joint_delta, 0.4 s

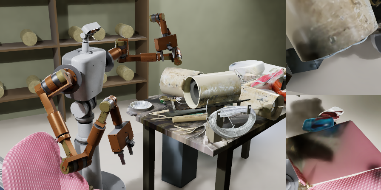R joints 131 -71 -65 -116 24 143 5, 422 -465 -1, 25 -1 -97, -1 -100 0, 84. L joints -3 56 -75 -115 -114 146 -63, 365 429 268, 18 0 -98, -62 -78 -11, 84. Camera 938 -1678 789, -32 88 -34, 94 34 0

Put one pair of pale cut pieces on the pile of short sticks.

L451554656560505373447500
